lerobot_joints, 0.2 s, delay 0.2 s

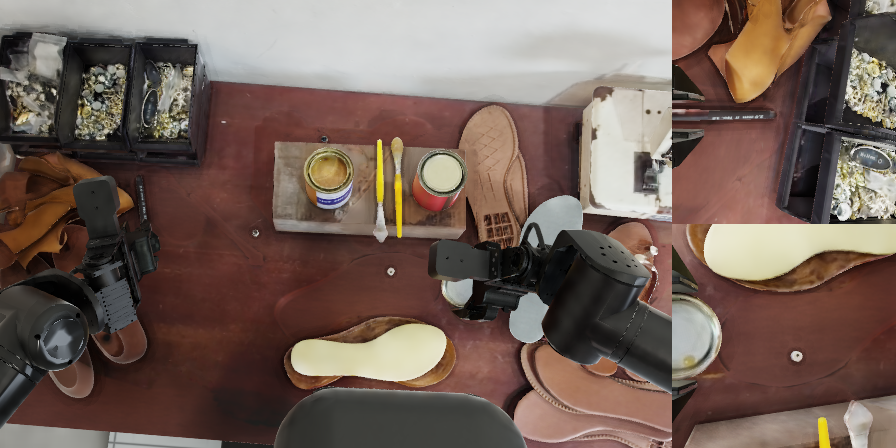R joints -34 -53 72 -117 -9 50 42, 331 -145 53, 0 33 -94, 100 -4 -1, 66. L joints 20 56 -12 -114 84 28 47, 379 360 69, 55 13 -82, 23 -97 0, 21. Camera 153 36 1114, 24 2 -97, 7 -100 0
{"right_j1.pos": -33.7, "right_j2.pos": -52.9, "right_j3.pos": 72.1, "right_j4.pos": -117.0, "right_j5.pos": -9.4, "right_j6.pos": 50.4, "right_j7.pos": 42.1, "right_grip.pos": 61, "left_j1.pos": 20.0, "left_j2.pos": 56.5, "left_j3.pos": -11.8, "left_j4.pos": -114.3, "left_j5.pos": 83.9, "left_j6.pos": 28.5, "left_j7.pos": 47.0, "left_grip.pos": 19}

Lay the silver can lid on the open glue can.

{"right_j1.pos": -41.9, "right_j2.pos": -40.6, "right_j3.pos": 67.6, "right_j4.pos": -122.8, "right_j5.pos": -11.8, "right_j6.pos": 72.3, "right_j7.pos": 47.2, "right_grip.pos": 23, "left_j1.pos": 20.0, "left_j2.pos": 56.5, "left_j3.pos": -11.8, "left_j4.pos": -114.3, "left_j5.pos": 83.9, "left_j6.pos": 28.5, "left_j7.pos": 47.0, "left_grip.pos": 21}
